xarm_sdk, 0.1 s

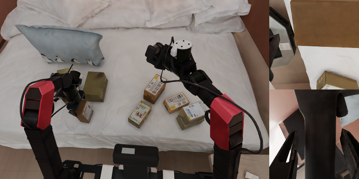R 507 -48 430, 81 51 -27, -50 37 -79, 44. L 332 331 164, -2 4 -100, 99 -12 -2, 100. Camera 3 -6 919, 52 6 -85, 8 -100 -2
right.set_servo_cartesian([506.9, -47.9, 430.5, -109.3, 33.7, -68.6])
right.set_gripper_position(371)
left.set_servo_cartesian([331.6, 331.4, 164.4, -178.7, -2.1, 82.9])
left.set_gripper_position(840)

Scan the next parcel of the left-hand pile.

right.set_servo_cartesian([506.7, -47.7, 430.7, -109.3, 33.6, -68.5])
right.set_gripper_position(0)
left.set_servo_cartesian([332.0, 319.4, 176.8, -178.4, -9.7, 78.9])
left.set_gripper_position(850)
